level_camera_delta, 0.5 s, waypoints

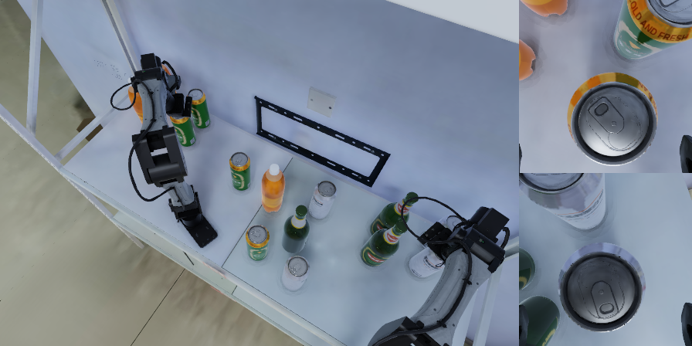R 483 846 239, 28 93 22, 61 0 -79, 98. L -284 847 713, 2 94 35, 100 0 -5, 98. Camera 1029, 0 87 49, 100 0 0

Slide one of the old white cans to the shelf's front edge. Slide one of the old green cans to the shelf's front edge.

R513557507497500502455 L506552515498500499455
